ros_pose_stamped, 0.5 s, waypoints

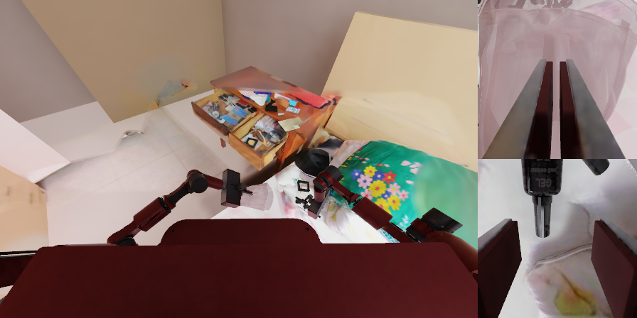R 437 -435 66, -2 -33 -94, 76 -61 20, 39. L 461 -47 220, 5 -79 -61, -100 1 -8, 3. Base. Camera 95 3 938, 63 0 -78, -1 -100 0
right_pose: {position: {x: 0.4367, y: -0.4349, z: 0.0662}, orientation: {x: 0.895, y: 0.413, z: -0.083, w: 0.149}}
right_gripper: {position: 0.0387}
left_pose: {position: {x: 0.4610, y: -0.0475, z: 0.2202}, orientation: {x: 0.620, y: -0.649, z: 0.336, w: 0.284}}
left_gripper: {position: 0.0034}
base: {forward: 0.0000, left: 0.0000, turn_left: 0.000}

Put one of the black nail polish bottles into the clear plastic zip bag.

right_pose: {position: {x: 0.4261, y: -0.4473, z: 0.0494}, orientation: {x: 0.894, y: 0.416, z: -0.083, w: 0.148}}
right_gripper: {position: 0.0291}
left_pose: {position: {x: 0.4611, y: -0.0474, z: 0.2202}, orientation: {x: 0.619, y: -0.650, z: 0.336, w: 0.283}}
left_gripper: {position: 0.0000}
base: {forward: -0.0001, left: 0.0000, turn_left: 0.000}
